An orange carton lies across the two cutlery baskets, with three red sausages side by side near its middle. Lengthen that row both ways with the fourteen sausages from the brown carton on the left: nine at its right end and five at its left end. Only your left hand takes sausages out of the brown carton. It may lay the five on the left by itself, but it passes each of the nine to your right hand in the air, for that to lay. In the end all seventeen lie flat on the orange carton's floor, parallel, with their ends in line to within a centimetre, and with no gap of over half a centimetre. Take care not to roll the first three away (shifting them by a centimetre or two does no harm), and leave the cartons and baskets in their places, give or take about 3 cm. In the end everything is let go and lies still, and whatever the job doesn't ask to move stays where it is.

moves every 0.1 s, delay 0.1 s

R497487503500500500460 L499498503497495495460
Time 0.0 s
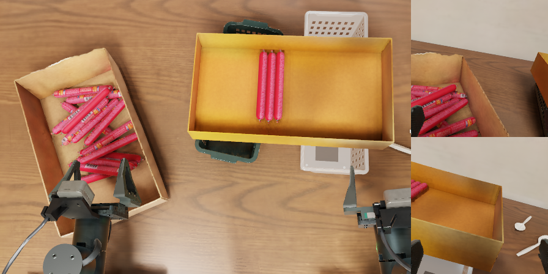C576 R558675276496509599597475506092 L438675278503512599599483499093

R494475506500500500460 L499497505493490490460
R493464507499501501466 L496492507492485485465
R496451506500503502485 L490477508495479483483
R498453506497505503493 L486471508497476482492
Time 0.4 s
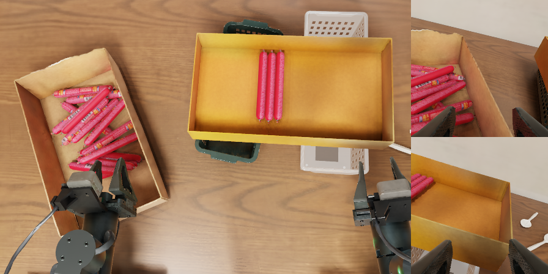C576 R556673277494517598596474510042 L440680280500526597597477506041

R499460506494507504500 L486473508497476481500
R498464508493507505500 L487475508497476481500
R498465510493508505500 L490476509497476480500
R496467512493508506500 L492475510498477480500
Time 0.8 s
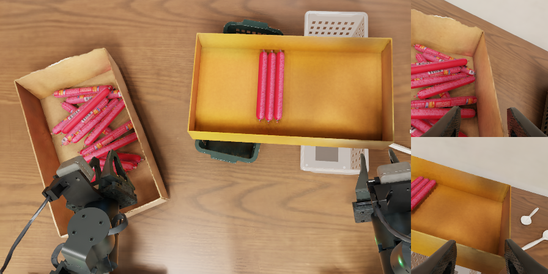C576 R553666279496529596596476511039 L438677282485539591590467529037

R493469513493508506500 L492475511499477479500
R492473515493508506500 L493475511499478479500
R491475516494508506500 L494477512499478479500
R490478517494508506500 L494479513499478480500
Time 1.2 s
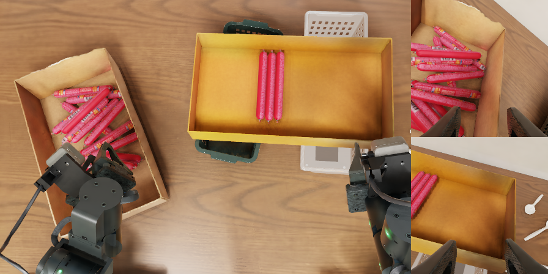C576 R550662283500544590597479510039 L437675283475554580576460551037

R489480517494508506500 L492482513499478480500
R488481517494508507500 L491485512499478480500
R488483517493508507500 L492487511499479480500
R487484517493507507500 L494489511499480480500
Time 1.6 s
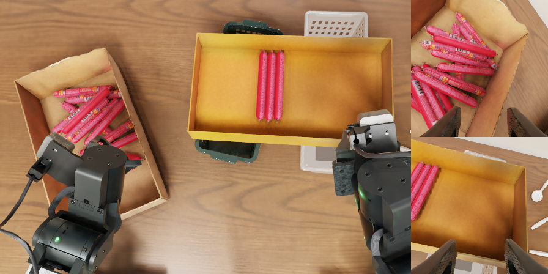C576 R546664288504558581598482508039 L434675286468567567557457570037

R486484519494507507500 L495491510498480480500
R485486519494507507500 L495493509497481480500
R484488518493506507500 L496494509497481480500
R483488518493506507500 L496495508497481480500
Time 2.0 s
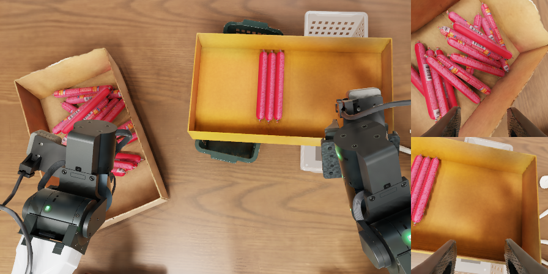C576 R543665292507569572599486505039 L431676286467579552534458584037

R482488519493505507500 L497496508497481480500
R480489519493505507500 L497497508497481480500
R480490519493505507500 L498497508497481481500
R479491519492505508500 L498498508496481481500
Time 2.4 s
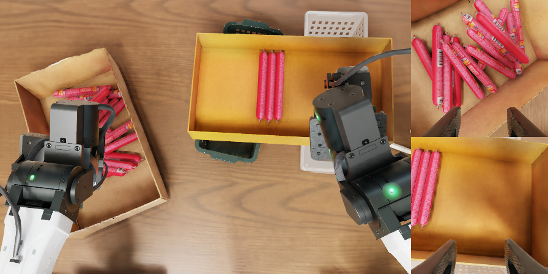C576 R539666297509579561599488501039 L429678286473589537510464593037

R479491520492505508500 L498498508496481482500
R479492520492505508500 L497498509496481482500
R480492520492505507500 L497499508495482482500
R481493519492505507500 L498498508496483483500
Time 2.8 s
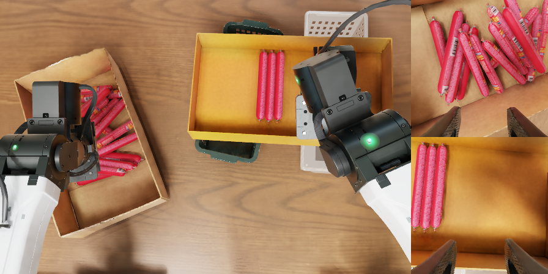C576 R534667301508587548600492498039 L427681286482596523487475596037

R482493518494505507500 L499498508497484484500
R485493516496504506500 L500497509498486487500
R487492514497504505500 L498497509499489489500
R488492512498503505500 L497498509500491492500
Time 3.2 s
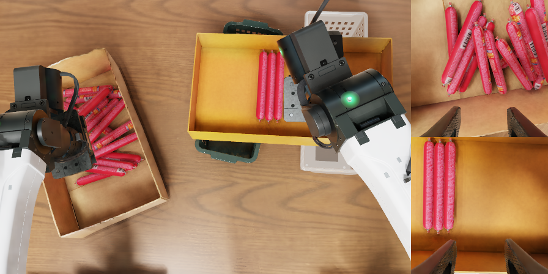C576 R530668305507592538600494496039 L426682286493599513470486594037

R489493512498503505500 L495499508500492493500
R490493511498503504500 L495499507500493494500
R491494512498503504500 L494499507500493494500
R493494511500503503500 L496497507501494495500
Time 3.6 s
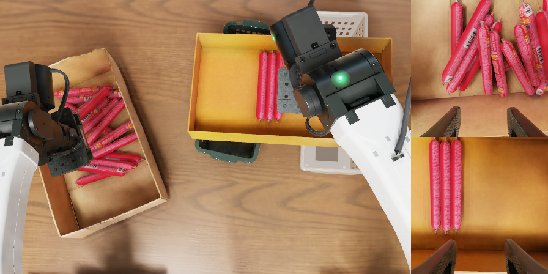C576 R528668306505595532600496495039 L425684286499600509463491592037

R495493509501502503500 L497495508501496497500
R497492507502502503500 L498494508502497498500
R498492507502502502500 L498493508502497499500
R498492507502502502500 L498493507503497499500
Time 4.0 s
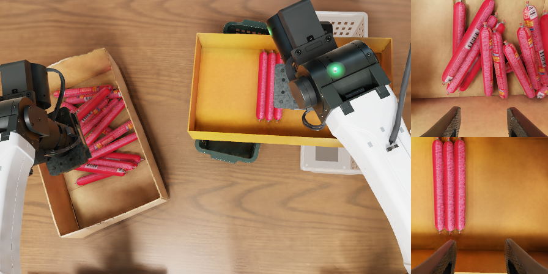C576 R527669307505595530600497494039 L424685287501600507461494592037

R499492507503502502500 L498494507503497499500
R499495505502502502500 L498495505
R500497504 L499497504
R500497504 L499498503
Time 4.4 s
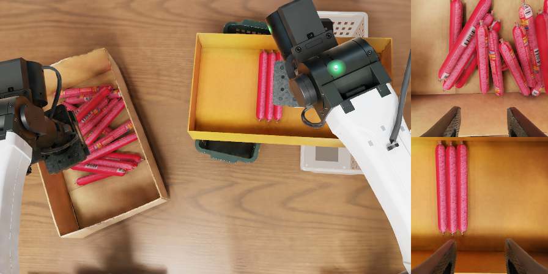C576 R526667308504595531600498493039 L424684288501600509459492591037

R501499502
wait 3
L499502503500508502500
L499504506500516504500
L499506507500523505500
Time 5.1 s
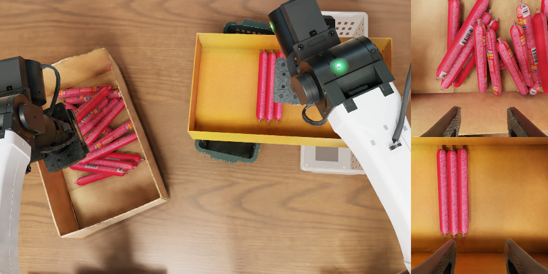C576 R526667309503595532600499492039 L424684288502600509460492591037

L499506510501528506500
L499505510501530506500
L498505510501531507500
L498505510501532508500
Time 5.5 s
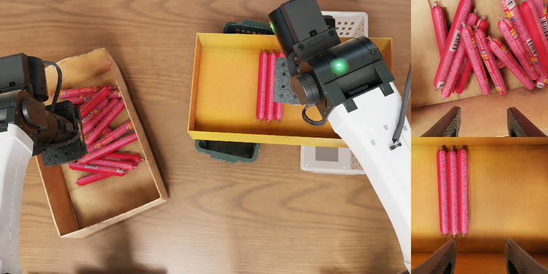C576 R526667309503595532600499492039 L423686291502600510481491598037

L499505510501532508500
L499506510501532508500
L499506510501532508500
L499506510501532508500
